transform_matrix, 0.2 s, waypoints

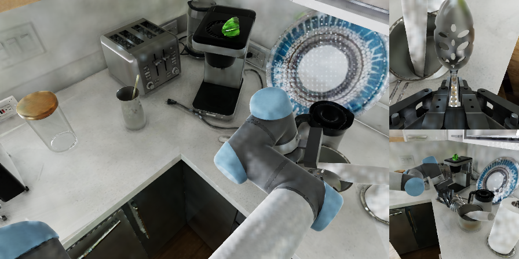R 574 64 161, 28 -32 -91, -91 -38 -15, 10. Camera 141 6 760, 45 46 -77, 71 -70 0
matrix: 0.296 -0.912 0.284 0.574 -0.869 -0.381 -0.316 0.064 0.397 -0.153 -0.905 0.161; gripper: 0.010

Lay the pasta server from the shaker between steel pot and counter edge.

matrix: 0.134 -0.987 0.086 0.525 -0.972 -0.148 -0.185 -0.011 0.195 -0.059 -0.979 0.111; gripper: 0.000
